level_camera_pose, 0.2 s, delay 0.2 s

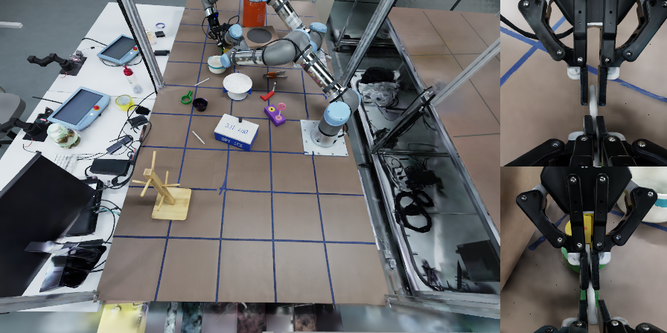R -172 975 1564, 34 70 -63, -88 1 -47, 13. L -152 975 1529, -35 71 62, 87 0 49, 7. Camera 1014, 5 88 47, 100 -5 0
R457744641534570437412501453013 L462744632465571562587500549007

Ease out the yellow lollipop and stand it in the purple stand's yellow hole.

R456741643534570438412501453026 L462744632465571562587500549000
